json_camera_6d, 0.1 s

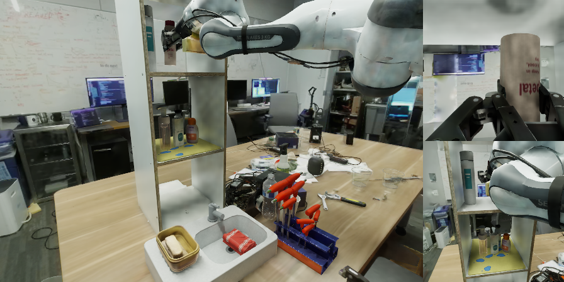R -158 -349 818, -60 19 78, -76 16 -63, 32. Camera 596, 0 -96 -28
{"arm": {"position": [-0.158, -0.349, 0.818], "rotation": [0.247, 0.968, -0.045, -0.761, 0.165, -0.628], "gripper": 0.032}}

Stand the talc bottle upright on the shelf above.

{"arm": {"position": [-0.186, -0.319, 0.856], "rotation": [0.281, 0.958, -0.056, -0.755, 0.184, -0.629], "gripper": 0.000}}
